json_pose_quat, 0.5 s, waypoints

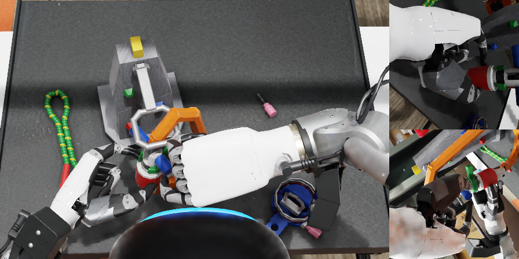R 245 20 201, 31 61 -73, -63 71 32, 24, tips 5 81 182, -5 123 179, -14 82 116, -32 84 115, -51 89 116. L 265 58 150, 28 -96 -6, -95 -28 12, 36, tips -3 -71 184, -12 -125 180, -21 -81 116, -38 -83 114, -56 -87 113. Camera 2 17 861, 42 -3 -91, -1 -100 3
{"right": {"position": [0.245, 0.020, 0.201], "rotation": [0.257, -0.279, 0.887, 0.264], "gripper": 0.024, "thumb": [0.005, 0.081, 0.182], "index": [-0.005, 0.123, 0.179], "middle": [-0.014, 0.082, 0.116], "ring": [-0.032, 0.084, 0.115], "little": [-0.051, 0.089, 0.116]}, "left": {"position": [0.265, 0.058, 0.150], "rotation": [0.442, 0.607, -0.404, 0.522], "gripper": 0.036, "thumb": [-0.003, -0.071, 0.184], "index": [-0.012, -0.125, 0.180], "middle": [-0.021, -0.081, 0.116], "ring": [-0.038, -0.083, 0.114], "little": [-0.056, -0.087, 0.113]}}

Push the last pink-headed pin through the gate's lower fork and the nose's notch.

{"right": {"position": [0.220, -0.016, 0.229], "rotation": [0.255, -0.245, 0.892, 0.281], "gripper": 0.030, "index": [-0.005, 0.122, 0.179]}, "left": {"gripper": 0.000}}
